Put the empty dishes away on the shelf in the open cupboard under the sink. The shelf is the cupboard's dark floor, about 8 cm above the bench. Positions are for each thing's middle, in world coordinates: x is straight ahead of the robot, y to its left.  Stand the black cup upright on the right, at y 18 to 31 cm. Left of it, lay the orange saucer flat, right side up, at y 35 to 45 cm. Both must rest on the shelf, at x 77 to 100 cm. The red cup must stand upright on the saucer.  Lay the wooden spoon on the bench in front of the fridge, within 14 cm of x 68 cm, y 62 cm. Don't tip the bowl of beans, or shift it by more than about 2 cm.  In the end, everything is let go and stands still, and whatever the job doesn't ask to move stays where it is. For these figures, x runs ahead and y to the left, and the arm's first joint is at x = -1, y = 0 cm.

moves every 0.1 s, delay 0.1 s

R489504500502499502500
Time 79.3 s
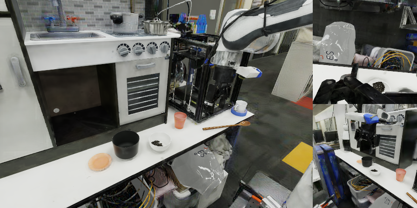C528 R556586395493598481429481432087e624495308

R477508500504499503500
R457516500508497506491
R442522498510497508491
R429527497512496510486
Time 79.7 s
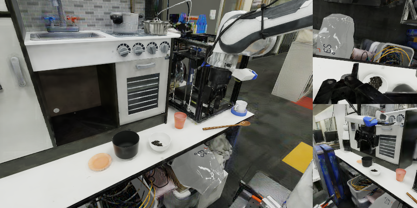C528 R549588395489598486431482429082e623494309

R424530496513497510494
R421531497514497511488
R420531498514497511493
R420531498513496511487
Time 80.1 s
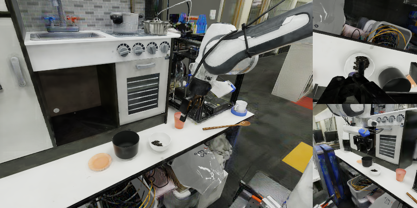C528 R526596395479598499437486424068e618493313

R421531499513496511494
R420532500513497511488
R420532501513497511494
R418533501513497511487
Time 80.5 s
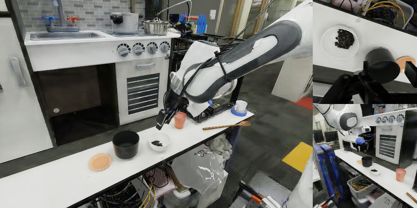C528 R503605394467593513443491418057e606493321

R416532502513496511491
R417530504513496511488
R419530505512496511494
R431526505510497509492
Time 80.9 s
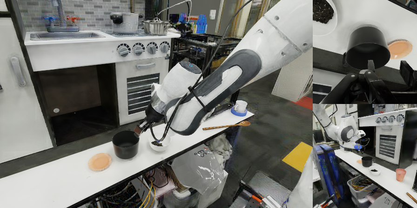C528 R480613392455586524448497415042e589495330

R443522507508498507500
R462513507506499504500
R476505507504500503500
R487500507
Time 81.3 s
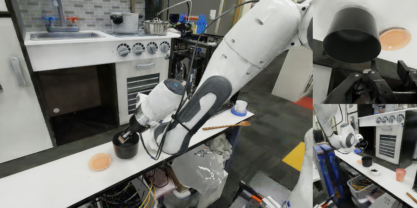C528 R465620392449581529450500413036e574501334

R494497506
R497497505
R497497503
R498498502
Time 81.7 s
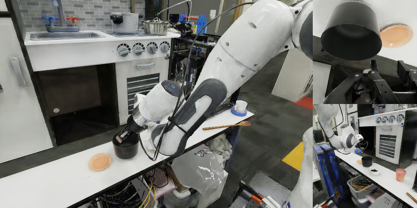C528 R463620393448580530450500413036e572502334

hold
hold
hold
hold
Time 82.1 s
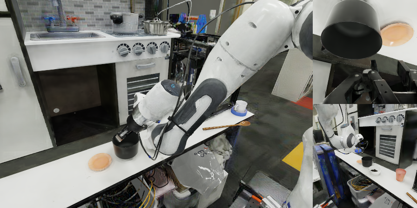C528 R463619393448580531450500413036e572502334

R495512502
R490522504
R485532506
R482538508
R482537508
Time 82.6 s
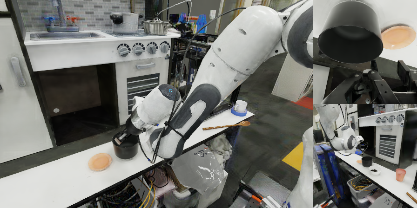C528 R461625394448580531450501413036e567505335

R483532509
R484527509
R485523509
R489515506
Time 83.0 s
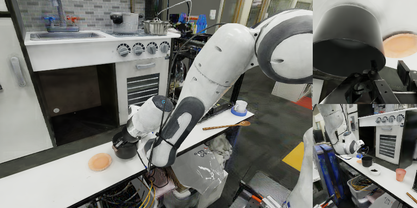C528 R457634396448580531450501413036e559511338

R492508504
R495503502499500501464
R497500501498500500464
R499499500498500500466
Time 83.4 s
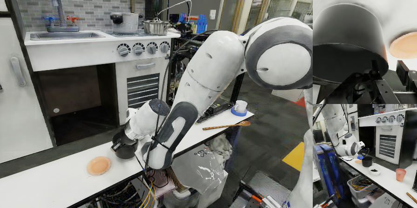C528 R455638397448580531450501413029e556515340

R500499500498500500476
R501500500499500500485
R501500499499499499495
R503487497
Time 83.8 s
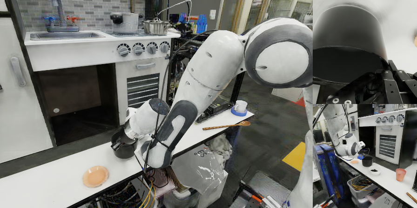C528 R454637398447579531450500414005e556514341

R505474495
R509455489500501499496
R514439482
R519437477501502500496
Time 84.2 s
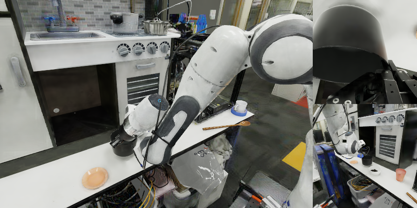C528 R453632397447579530450500413004e559512339

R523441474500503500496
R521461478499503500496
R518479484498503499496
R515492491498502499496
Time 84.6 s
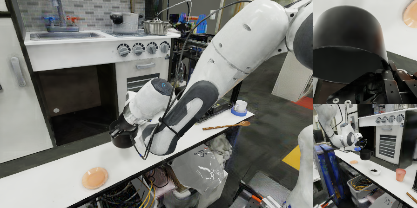C528 R456616392447579532450502414004e568504331

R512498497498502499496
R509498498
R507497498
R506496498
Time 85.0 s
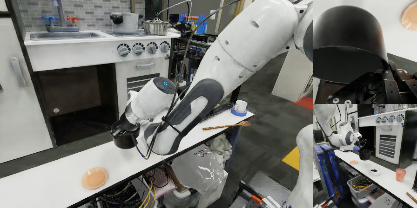C528 R457616391448579532449501414004e570503330

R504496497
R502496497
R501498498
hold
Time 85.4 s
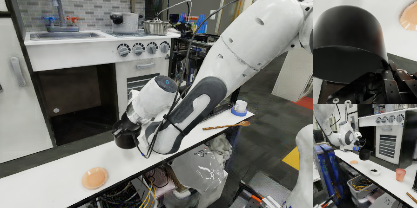C528 R459615391449580532447500415004e571502329

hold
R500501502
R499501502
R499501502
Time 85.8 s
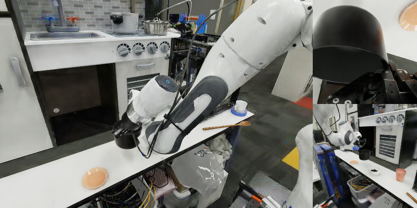C528 R459615390449580532448500415004e572501329

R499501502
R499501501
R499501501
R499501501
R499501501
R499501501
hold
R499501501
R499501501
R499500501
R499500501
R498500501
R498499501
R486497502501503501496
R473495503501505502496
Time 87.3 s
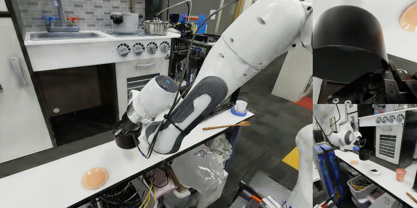C528 R459615391449580532448501415004e571502328

R451493504501508502496
R434492504501511503496
R419492508502514503496
R410491512503515503496
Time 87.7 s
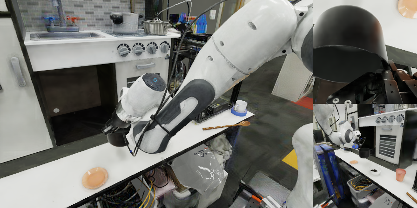C528 R448612392449578536443500418004e564506325

R414494521503514502496
R421496530503513502496
R436499541503510502496
R447501549503508502496
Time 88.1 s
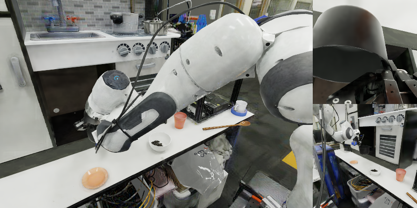C528 R428609394452577541434499425004e551516320

R459503555502506501496
R465504556501504501496
R469504555
R470504553
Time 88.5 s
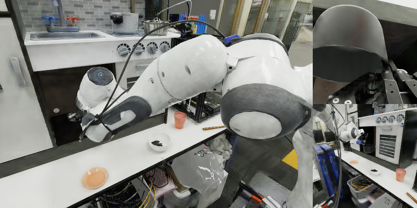C528 R416609411454575547429501430004e541528327

R471504552
R470505551
R470505550
R470505548
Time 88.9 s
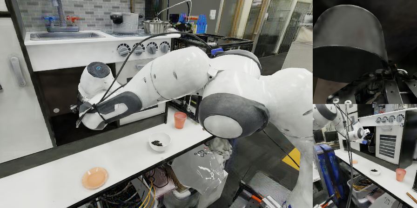C528 R411610426455575548428501430004e537537337

R474510536
R478514525
R484517511
R489518503
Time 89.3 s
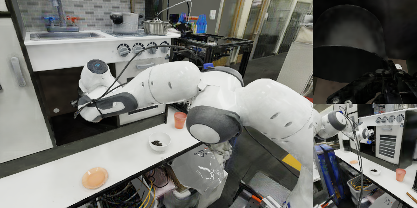C528 R406612439455575548428501430004e535551348

R492512498
R493506496
R494501497
R495499498
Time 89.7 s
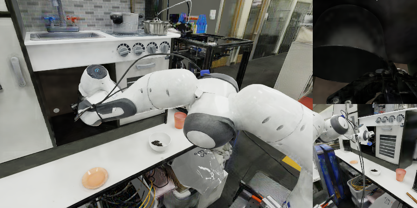C528 R405616440455575548429501430004e534556350

R496499498
R497501498
R498502499
R499502499
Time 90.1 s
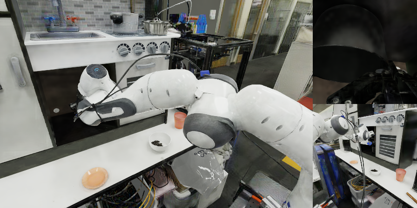C528 R404616439454575547429500430004e534556350

hold
hold
hold
hold
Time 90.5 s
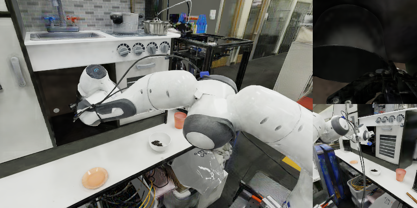C528 R403616439454575547429500430004e534557350

hold
R501500500499500500526
R501500500499500500526
R501500500500500500525
R501501499500500500515
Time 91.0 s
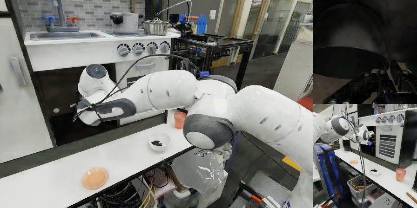C528 R403616439454575547429500430019e534557350

R506494494500500499506
R510486489
R515479484
R520474479
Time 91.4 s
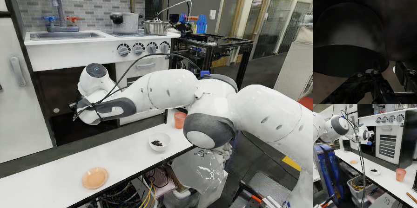C528 R404614439454575547429500430030e534555349

R524477469
R528484461
R532492451
R535498445501500498500
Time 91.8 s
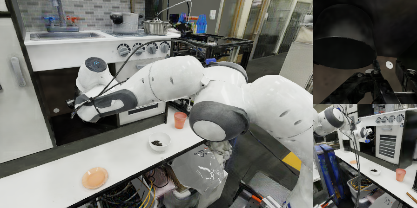C528 R405608431453575546430499429030e536544343

R539505444501495496500
R542509444502490494500
R543515452503482491500
R542519458504474488500
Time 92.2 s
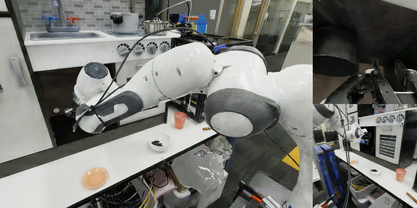C528 R410610415453576544435503424030e539533334

R540521462505469486500
R538520465506466486500
R536519466506464486505
R534519465506464486505
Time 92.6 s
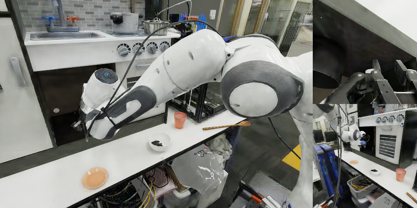C528 R419618404453582532462514409030e545525336

R533519465506464486507
R533520465507464485500
R533522465507464484500
R534523465507464484500
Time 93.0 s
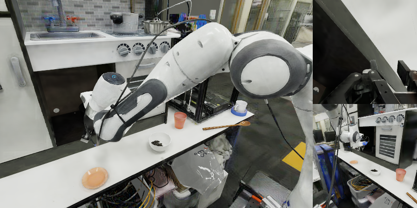C528 R425625395455587520500522402037e550521342

R534523466506465484500
R534524468506465484500
R534524469507465484500
R533524470507465484500
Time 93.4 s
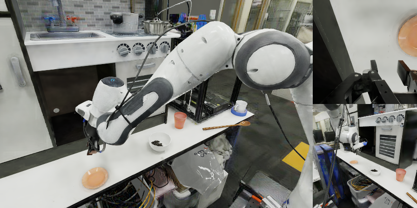C528 R431633385463593510539524411037e552520345

R533524469507465484506
R532525470507465484506
R531524472507466485506
R529525474506468486500
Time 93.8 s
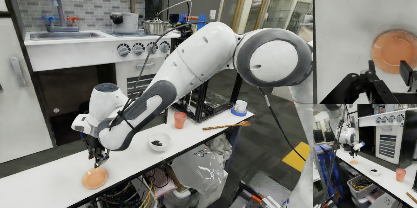C528 R438640375476597504571520433043e553520346

R525522479505473488500
R521520484505477490500
R515514492504486493500
R511510498503492496500
